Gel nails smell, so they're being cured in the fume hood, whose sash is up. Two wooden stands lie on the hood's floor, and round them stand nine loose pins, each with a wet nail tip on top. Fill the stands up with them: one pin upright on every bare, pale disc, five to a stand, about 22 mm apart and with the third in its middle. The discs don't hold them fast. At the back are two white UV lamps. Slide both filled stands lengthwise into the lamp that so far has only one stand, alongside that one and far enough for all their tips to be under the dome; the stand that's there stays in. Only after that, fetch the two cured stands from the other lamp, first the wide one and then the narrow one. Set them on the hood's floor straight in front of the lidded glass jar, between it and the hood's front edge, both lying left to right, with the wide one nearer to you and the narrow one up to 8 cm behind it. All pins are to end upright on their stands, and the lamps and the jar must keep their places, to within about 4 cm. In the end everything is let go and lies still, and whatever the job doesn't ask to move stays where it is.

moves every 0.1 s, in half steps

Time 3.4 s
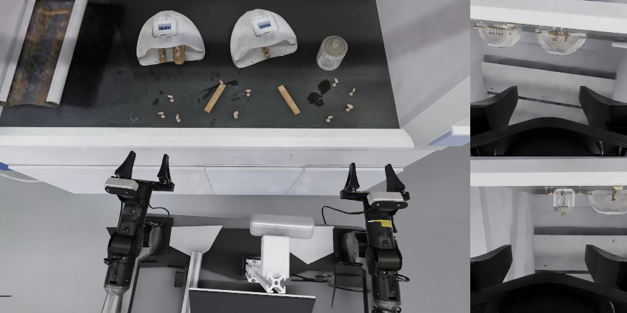C572 R587691303505507600400500505086 L444690312515505599402510515086

R501472512488500499463
R504446524476500498463
R506410554462500497460
R507378580455500493473
R509394614449498493485
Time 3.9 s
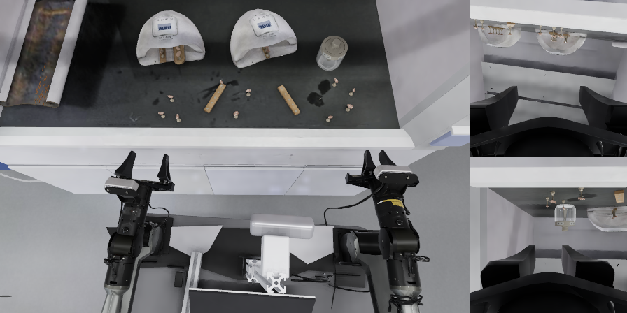C572 R588683311506534594400503505029 L444690312515505599402510515086

R509420636447496493500
R510458648450492495500
R512482652452492497500
R514506647458490497500
R511522644460490499500
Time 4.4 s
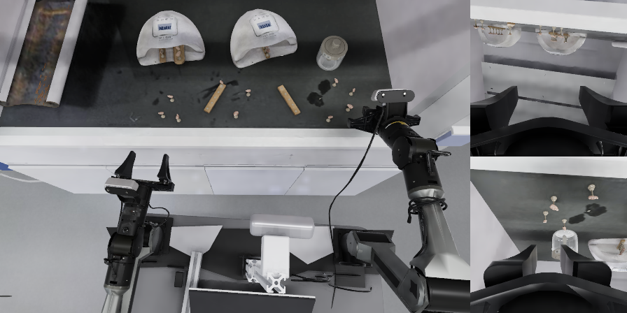C572 R589683338502567574400505499027 L443690312515505599402510515086

R511538634464490500500
R510546626468492502500
R511554609472492504500
R510556598474490504500
R507536572482492503500
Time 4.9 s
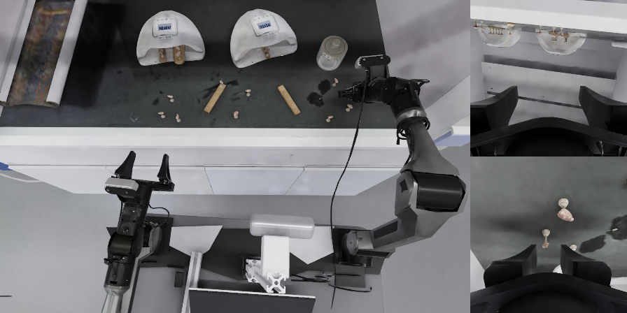C572 R591706366497587549400501491027 L443690312515505599402510515086

R503512550490494503500
R502476524
R501450510506496500500
R500436502508498499500
R500432500510498499500
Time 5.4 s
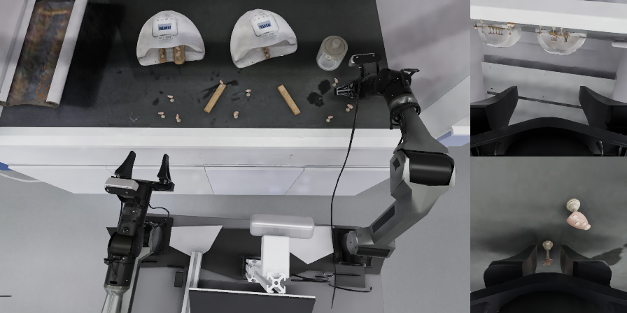C572 R592714370496590543401500490027 L443690312515505599402510515086

R500434500510498501500
R500434498510498501500
R500440498510498499500
R500454500508500499500
R500476500
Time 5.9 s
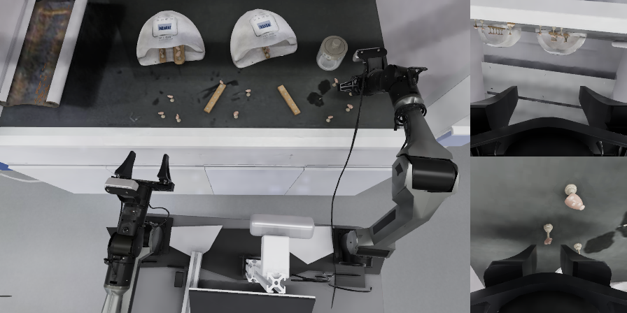C572 R592707370495588546401500489027 L443690312515505599402510515086

R500492500
hold
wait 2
R502530502
R504560502
R504554502
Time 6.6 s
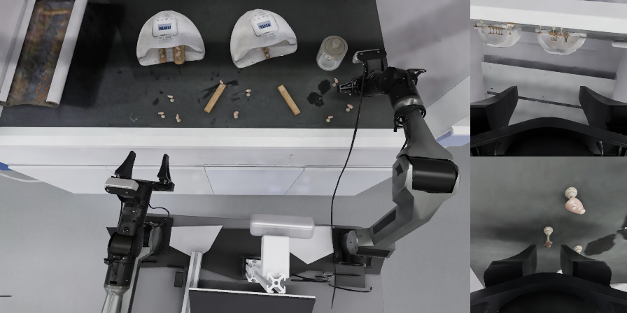C572 R592709370495588547401500489027 L443690312515505599402510515086

R502540504
R502520504
R500512504
R500512502
R500512502
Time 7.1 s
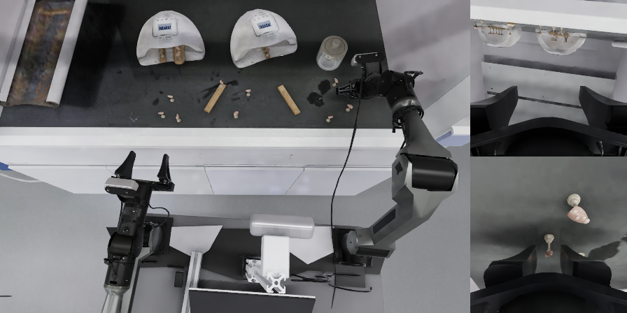C572 R592711370495588547401501489027 L443690312515505599402510515086

R500512502500500500480
R500508500500500500480
R500500500500500500491
R500494500
R500464498
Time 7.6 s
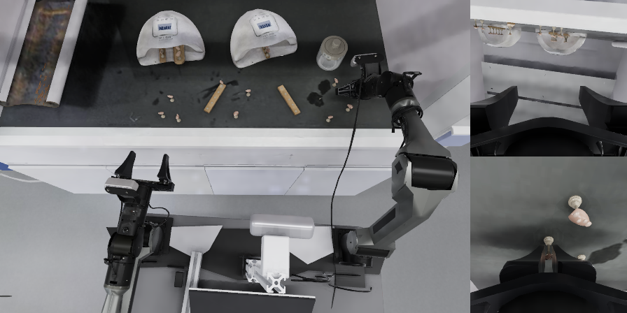C572 R592712371495588547401501489008 L443690312515505599402510515086

R498436498
R464424498
R432422500
R388444503500500500500
R358466503
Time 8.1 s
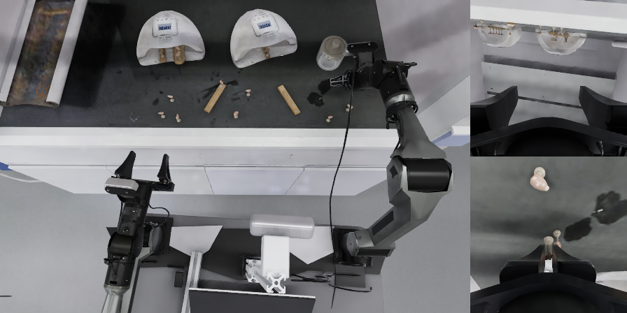C572 R584702372495588547401500489008 L443690312515505599402510515086

R348478506500498500500
R348484508
R350490510
R352492508500500500500
R370504507
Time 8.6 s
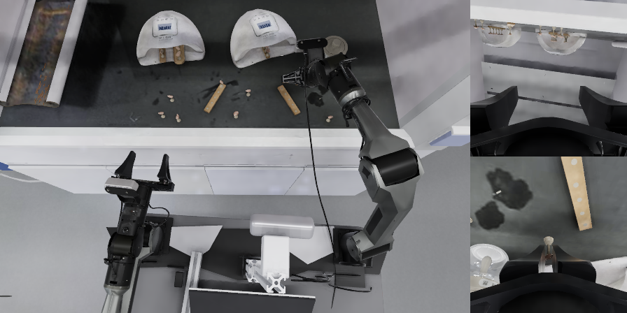C572 R548701374492588547401498487008 L443690312515505599402510515086

R388518507
R434530506
R474536506502502496500
R498516506504502496500
R504500506506502496500
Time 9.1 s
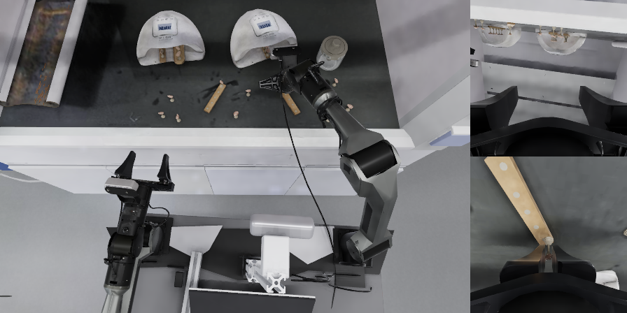C572 R536710374492589545401497488008 L443690312515505599402510515086

R506488506506500496500
R504484504508500495500
R504484504506498496500
R504484502506498496500
R504484502506498496500
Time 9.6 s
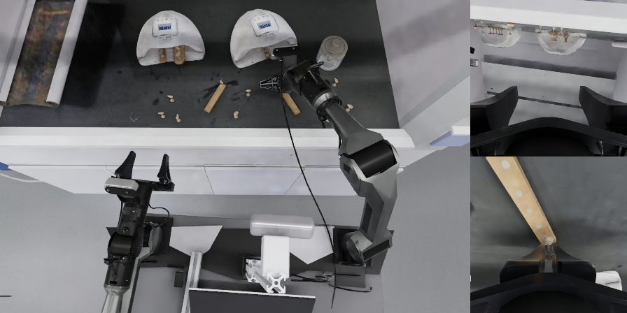C572 R536710375494589546401499488008 L443690312515505599402510515086

R502486500
R500486500
R498490500
R498494500
hold
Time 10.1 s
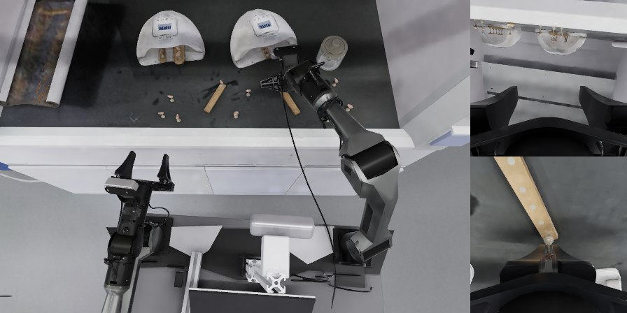C572 R537708375495588547401500488008 L443690312515505599402510515086

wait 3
R500506500
R498512498
R498512498
R500510498
R500504500498500500506
R502500500498500500506
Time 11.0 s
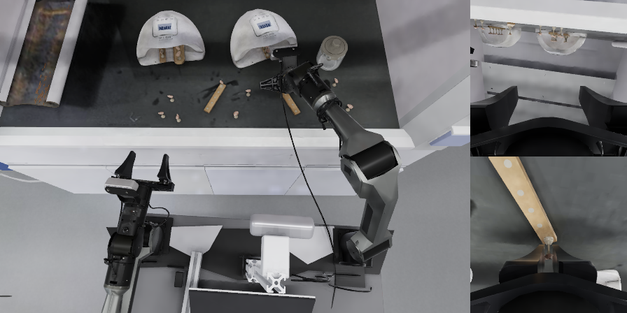C572 R536709375494588548401500488011 L443690312515505599402510515086

R502470498
R500440498
R459444491498488500506
R419462481498476500506
R378496472496464500509
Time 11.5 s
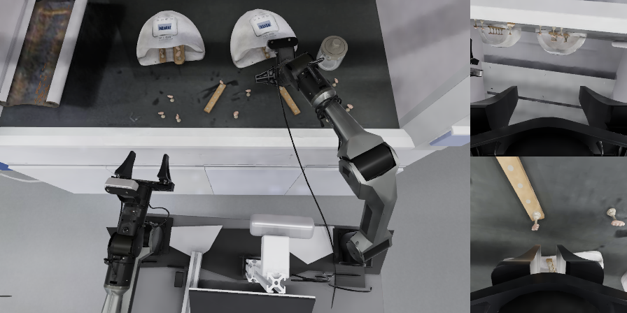C572 R529699375490586549402500481020 L443690312515505599402510515086

R358522469494458498506
R384536476494466496506
R417536481494474496500
R457522489496486498500
R484512495496494500500
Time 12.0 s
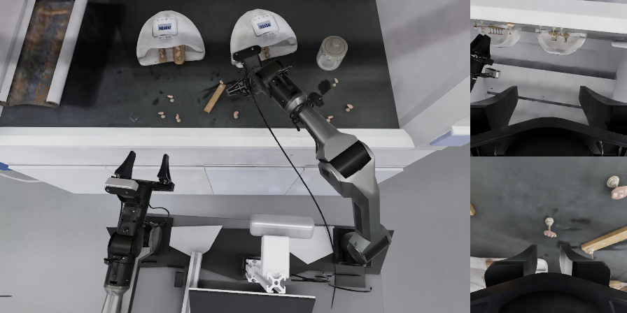C572 R510704371482587545407501462026 L443690312515505599402510515086

R496506496
R498504498
R498504498
R498504498
R500506498
R502504498
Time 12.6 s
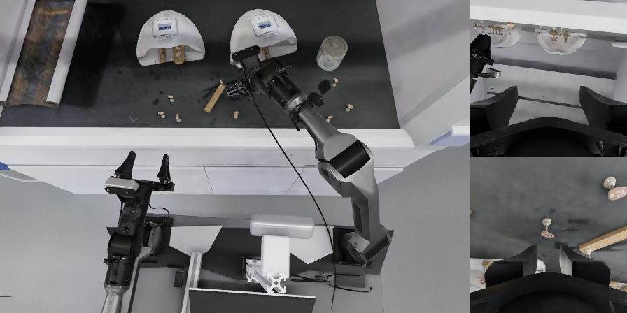C572 R509704371481588544408500461026 L443690312515505599402510515086

hold
hold
hold
hold
R502534504
R502568504
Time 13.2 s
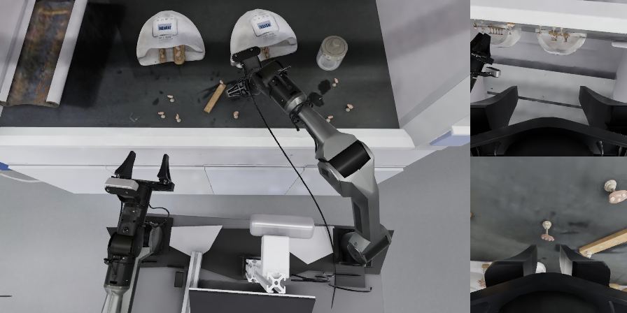C572 R509706371482588544408500461026 L443690312515505599402510515086

R500562504
R500538504
R500510506
R500496506
R500496504
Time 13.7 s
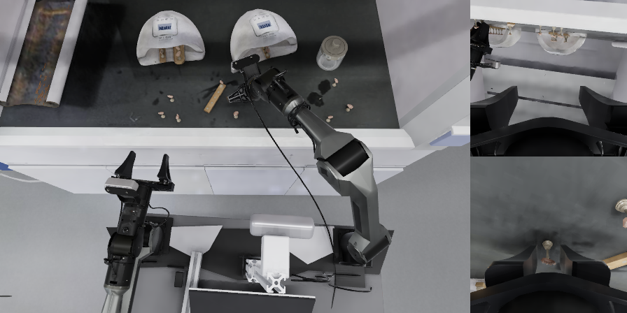C572 R510713370482589543408500461026 L443690312515505599402510515086

R498496504
R498494504502502502481
R498494504502502502481
R500492504502502502491
R500488504
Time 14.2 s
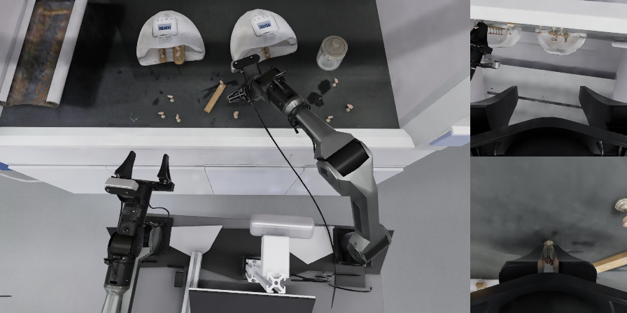C572 R510713370482589543408500462009 L443690312515505599402510515086

R500462502
R502436502
R536428498502498498500
R572434491500494498500
R614458491500490496500
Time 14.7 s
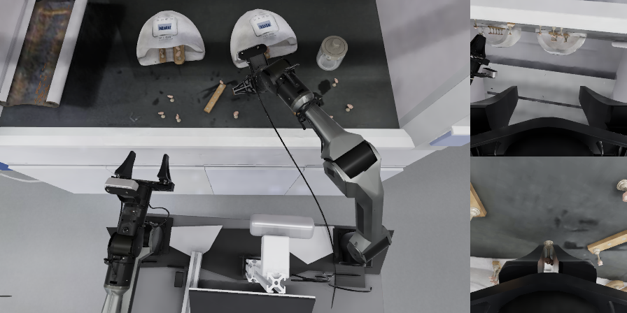C572 R516702371481588545408500461009 L443690312515505599402510515086

R640484491498490496500
R630512491498490498500
R610526495500490500500
R560540496500492502500
R522550499500494502500
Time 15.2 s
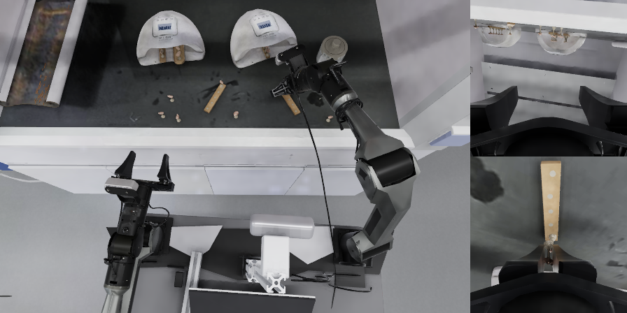C572 R540705371481588543410502457009 L443690312515505599402510515086

R498538498
R490522497
R490514497
R490512497
R490512497
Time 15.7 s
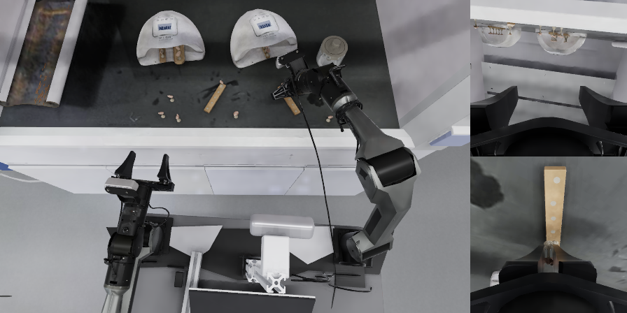C572 R540707371480588544410502456009 L443690312515505599402510515086

R490512495
R492510497
R494510496
R496508498
R498504498
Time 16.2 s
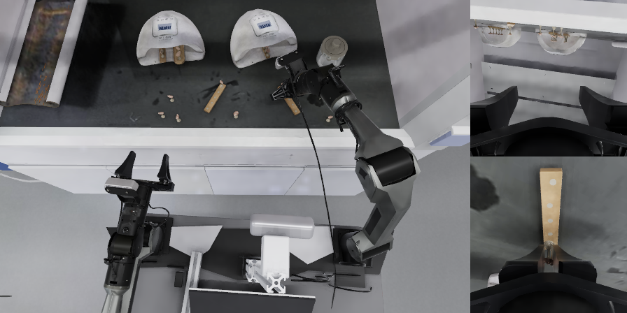C572 R539708370479588543410500456009 L443690312515505599402510515086

hold
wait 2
R498510498
R496518498
R496516498
R496510500
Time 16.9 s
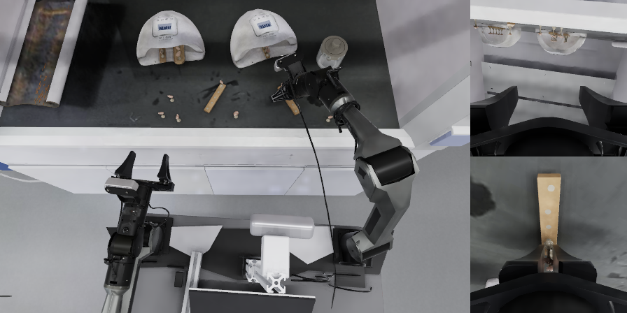C572 R539710370479588542411500455009 L443690312515505599402510515086

R498500500500500500506
R498496502500500500506
R500466500
R500438498
R541440507
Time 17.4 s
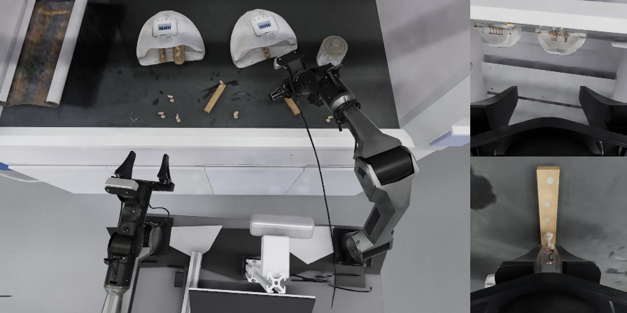C572 R539707370479588542411500455014 L443690312515505599402510515086

R583452513500504500500
R632474523500508500508
R660490532500510500508
R664498531500510500508
R658504528500508498505
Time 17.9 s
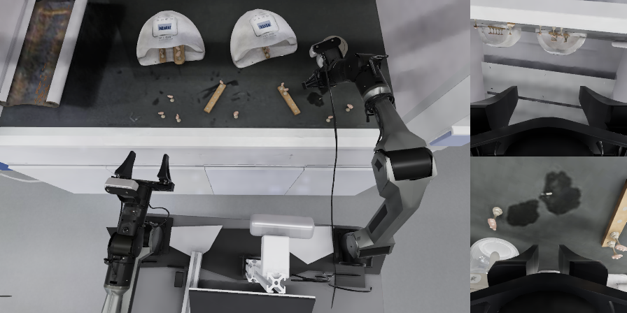C572 R565704377482588544408501460024 L443690312515505599402510515086

R617508518498506500500
R581508513
R538502503
R512498499
R502496496
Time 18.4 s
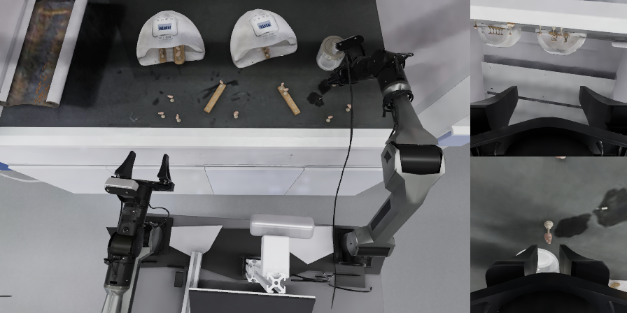C572 R579705379483588545408502462025 L443690312515505599402510515086

R500494496
R500494496
R500496496
R502496496
R502498498
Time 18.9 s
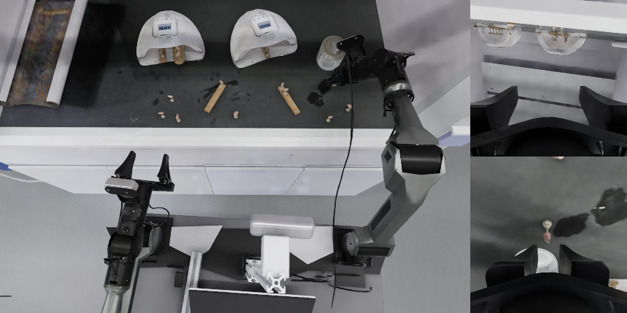C572 R579705379482588544408500461025 L443690312515505599402510515086

hold
hold
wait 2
R502532500
R504564502500502498500
R504558502
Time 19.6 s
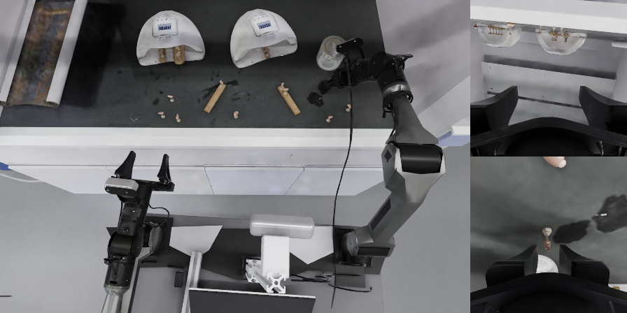C572 R579708378482588543408500461025 L443690312515505599402510515086

R504538504
R500510504
hold
hold
hold
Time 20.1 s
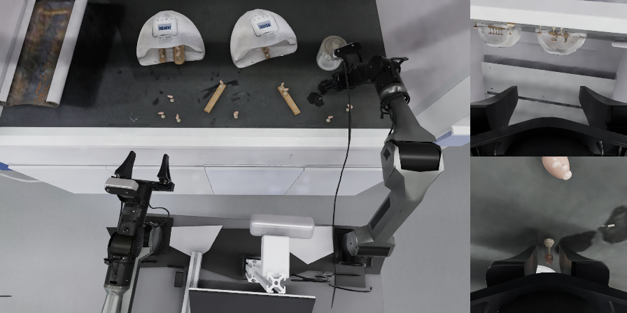C572 R579712379483589543407500462025 L443690312515505599402510515086

R498500500502500500482
R498498500502500500482
R498494500500500500492
R498488500
R498462498
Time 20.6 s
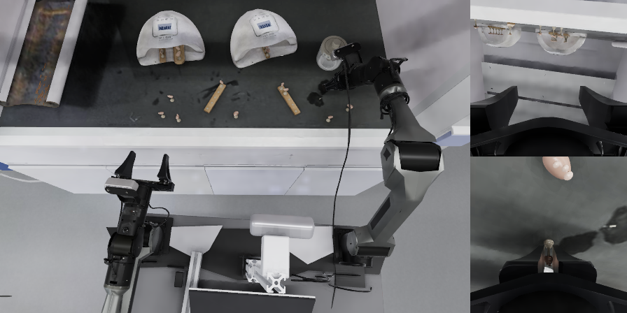C572 R579713379483588544407500462009 L443690312515505599402510515086

R498434498
R469426484500498500500
R442428472500496500500
R401454458500492500500
R376476450498492500500
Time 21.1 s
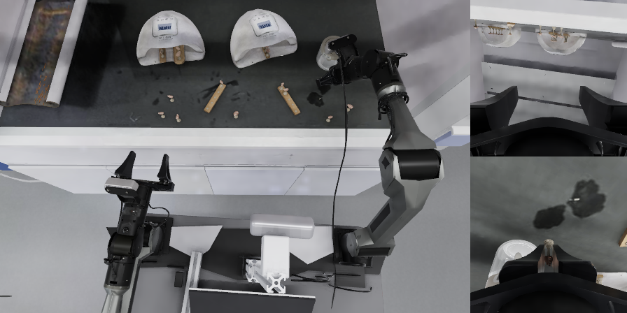C572 R569701375481588544408500460009 L443690312515505599402510515086

R364494445498492500500
R364500447498492500500
R383510458
R402520466502496498500
R445536484
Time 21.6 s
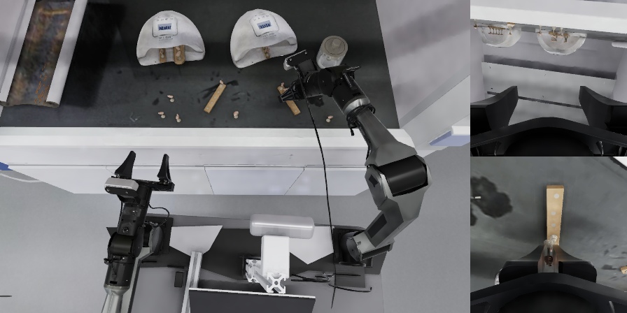C572 R542703365477589540411498455009 L443690312515505599402510515086

R480544497
R500532506
R505520508
R505510508
R504508506
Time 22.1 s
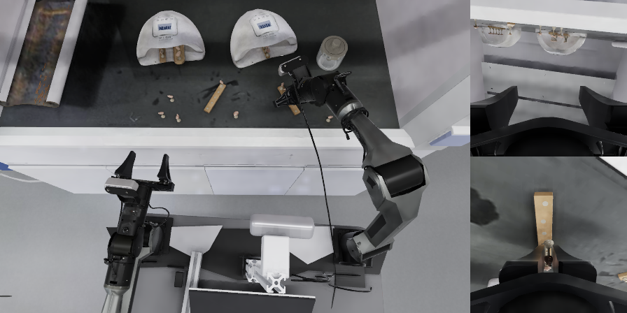C572 R541707364478588542411499455009 L443690312515505599402510515086

R504508506
R504506504
R502504504
hold
hold
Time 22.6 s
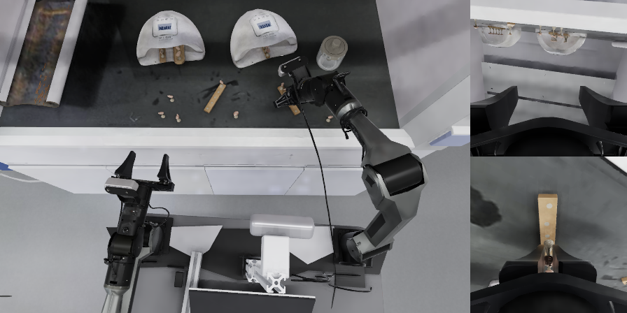C572 R541708365479589542411500455009 L443690312515505599402510515086

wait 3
R500506502
R500514500
R500514500
R500512498
R500508496498500500506
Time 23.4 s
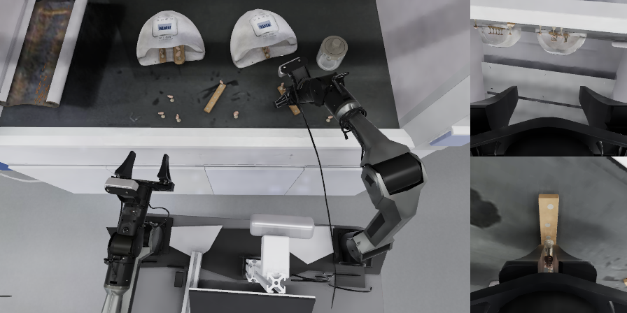C572 R541709365479588543411500455009 L443690312515505599402510515086

R500502496500500500506
R500478496
R500454494
R531446488498502500500
R561448482498506500500
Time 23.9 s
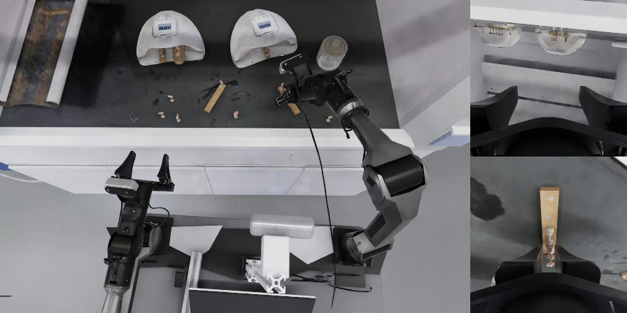C572 R543705365479588543410501455014 L443690312515505599402510515086

R607470475498510500506
R636494469498512500506
R652512464496514500507
R652516466498514500500
R640514471500512502505
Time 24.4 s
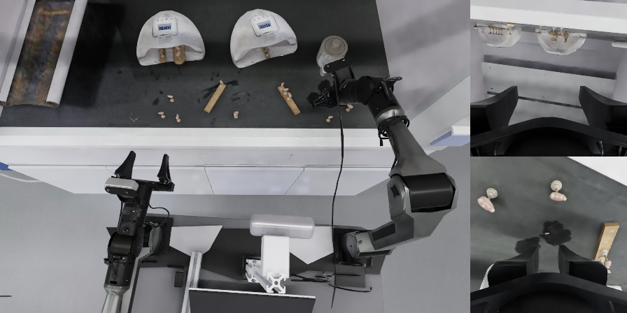C572 R568703360484589544407501463023 L443690312515505599402510515086

R631512473500512502500
R593510478500508502500
R561508484
R527506488
R507504491
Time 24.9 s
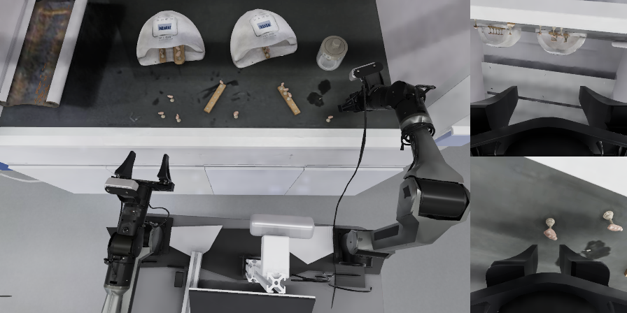C572 R587705357487588546405502468025 L443690312515505599402510515086

R499504492
R496504494
R496504494
R498506494
R498506494
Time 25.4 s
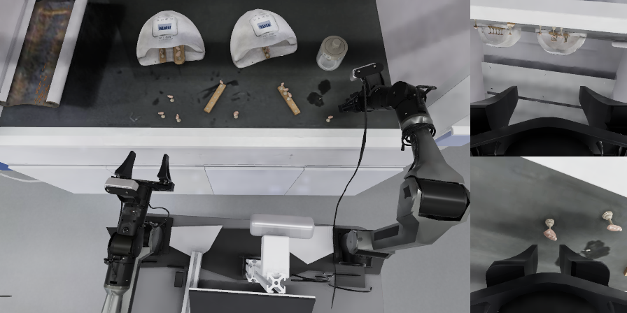C572 R587705357486588546405501468025 L443690312515505599402510515086

R498504494
R498502496
hold
hold
R500532498
R502564498
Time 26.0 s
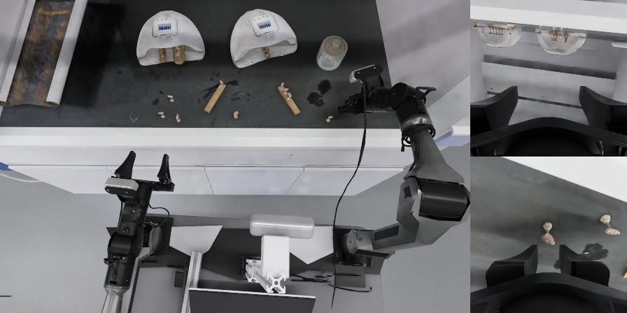C572 R587707356485588545405500468025 L443690312515505599402510515086

R502556502
R502536506
R503514508
R502508506
R502508504
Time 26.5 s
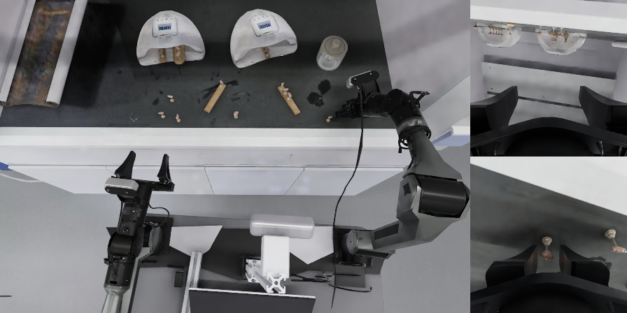C572 R587712356485588545405500468025 L443690312515505599402510515086

R502506504
R502506504498502500482
R502504502498502500482
R502496502500502500492
R502490502
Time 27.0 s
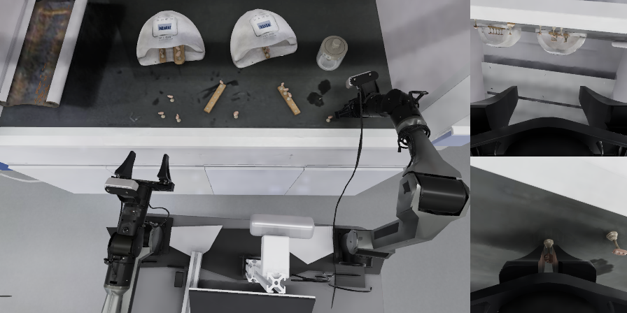C572 R587713356485588545405500468009 L443690312515505599402510515086

R500460502
R500430500
R464422500500496500500
R428426499500492500500
R382452502498486500500
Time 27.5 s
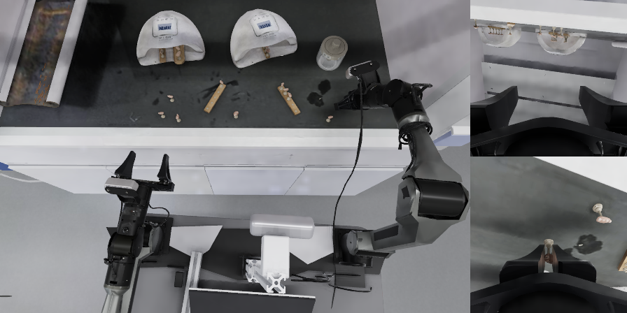C572 R581703358484588545405500467009 L443690312515505599402510515086

R356472503498484500500
R344484506500484500500
R344494508500484500500
R362510509500486498500
R378520510502488498500
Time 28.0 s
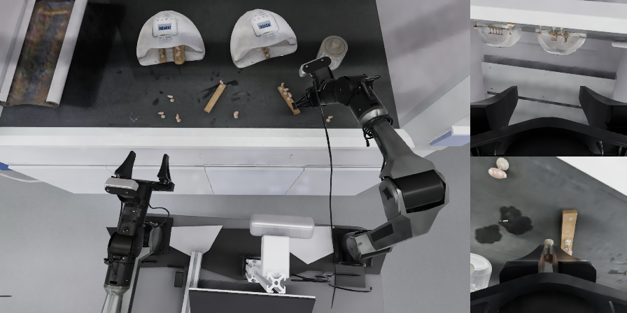C572 R550702359479589541410498457009 L443690312515505599402510515086

R427532511504492498500
R467536512506498498500
R493520511506500498500
R498508504
R498496502
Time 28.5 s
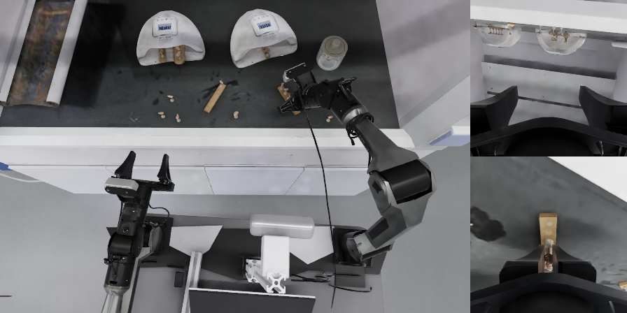C572 R544709360478589540410498456009 L443690312515505599402510515086

R498492502506498498500
R500490502
R500492502
R500490502
R498490500
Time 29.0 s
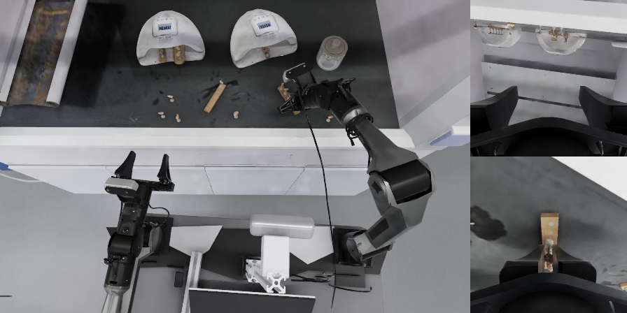C572 R544709360479589541410499455009 L443690312515505599402510515086

R498492500
R500492500
R500494500
hold
hold
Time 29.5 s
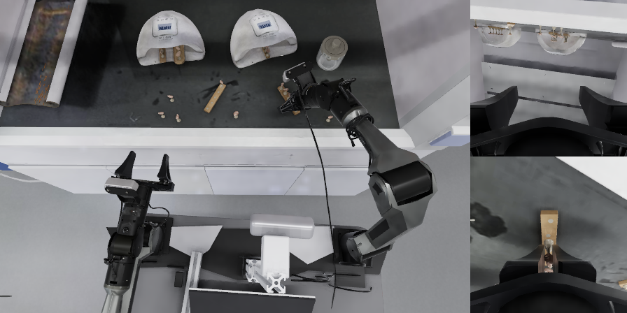C572 R544708360479588542411500455009 L443690312515505599402510515086

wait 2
R500508500
R500516502
R500514502
R500510502
R498506500498500500506
R498504500498500500506
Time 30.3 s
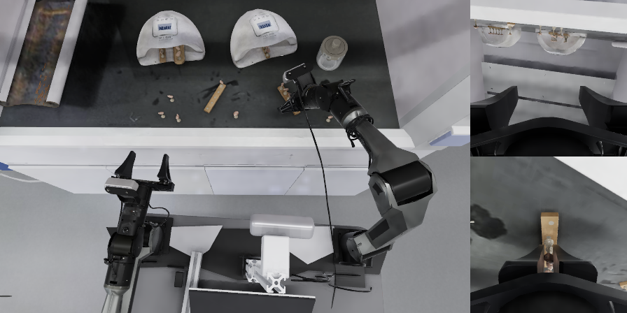C572 R544709360479588543411500455011 L443690312515505599402510515086

R500476500
R500448498
R543452479498506500506
R583468458498514500506
R624500442496520500509
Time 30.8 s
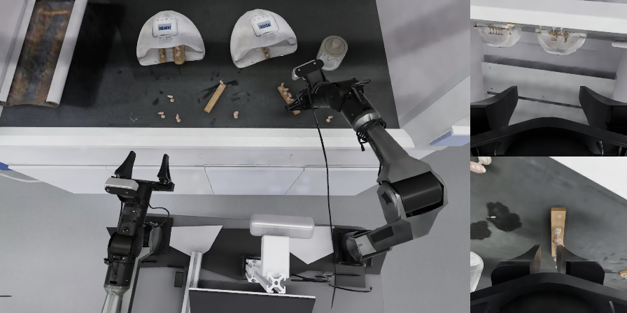C572 R551702357481587544409501459020 L443690312515505599402510515086

R644524432494524498506
R615526446496518500505
R582520465498514500500
R541512483500506502500
R518510495
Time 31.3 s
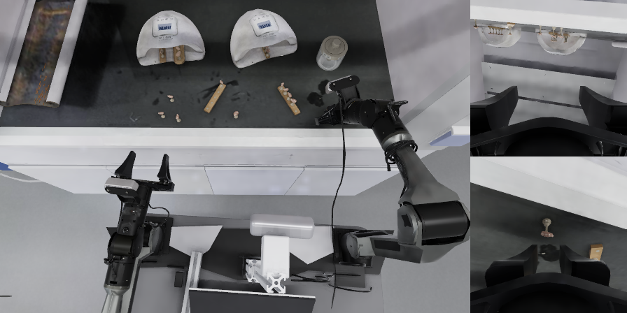C572 R570704347486588546405501469026 L443690312515505599402510515086

R504510500
R502510502
R502512502
R502512502
R500510502
